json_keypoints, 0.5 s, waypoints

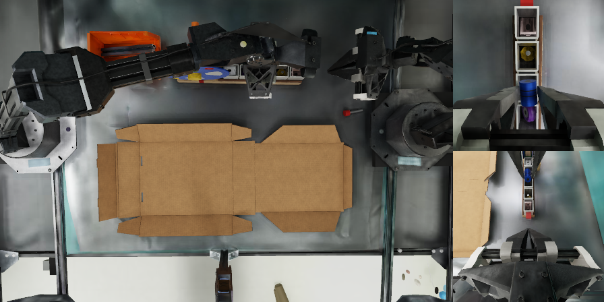R 139 -260 76, 1 65 -76, 100 -1 0, 0. L 141 -94 90, 0 -24 -97, -100 2 -1, 18. Camera -22 5 864, -3 -1 -100, 0 -100 1
{"right": {"points": [137.9, -339.0, 166.5, 128.8, -260.3, 75.8, 148.8, -260.6, 75.8]}, "left": {"points": [140.1, -64.7, 206.8, 121.4, -93.4, 90.3, 159.7, -94.2, 90.6]}}

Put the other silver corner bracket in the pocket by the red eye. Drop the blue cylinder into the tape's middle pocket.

{"right": {"points": [137.5, -338.6, 166.7, 128.7, -259.7, 76.1, 148.7, -260.0, 76.1]}, "left": {"points": [140.6, -67.0, 201.5, 131.2, -94.9, 84.8, 151.2, -95.4, 85.0]}}
